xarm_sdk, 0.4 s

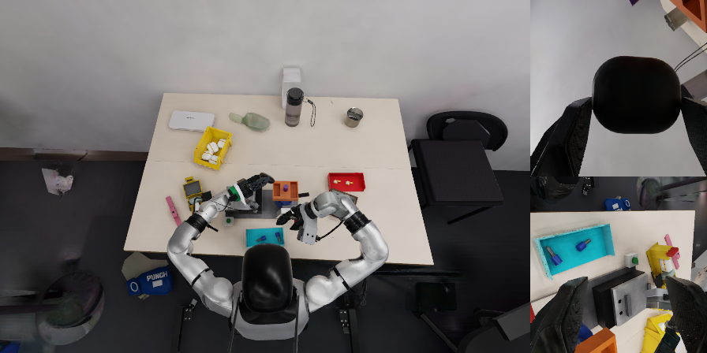R 205 -59 230, -19 65 -74, 14 76 64, 56. L 382 1 215, 48 -88 -3, 53 32 -79, 62. Camera 2 0 1058, 41 0 -91, -4 -100 -2
right.set_servo_cartesian([204.9, -59.2, 229.6, 139.1, -13.5, -179.2])
right.set_gripper_position(579)
left.set_servo_cartesian([381.8, 0.9, 215.1, -92.3, 37.8, -152.6])
left.set_gripper_position(644)

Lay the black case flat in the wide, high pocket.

right.set_servo_cartesian([204.9, -59.3, 229.5, 139.2, -13.5, -179.2])
right.set_gripper_position(586)
left.set_servo_cartesian([381.4, 31.8, 217.0, -83.8, 22.3, -137.5])
left.set_gripper_position(525)
